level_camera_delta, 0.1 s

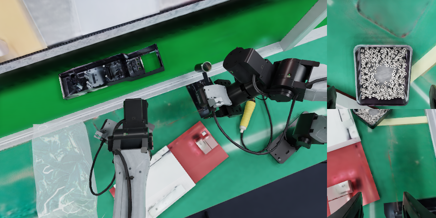R 122 627 159, -63 75 -21, -30 2 95, 41. L -94 690 68, -19 98 8, 40 0 92, 94. Camera 760, 0 97 25, 100 0 0

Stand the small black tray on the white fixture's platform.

R500500500500500500501 L498503498499500503500
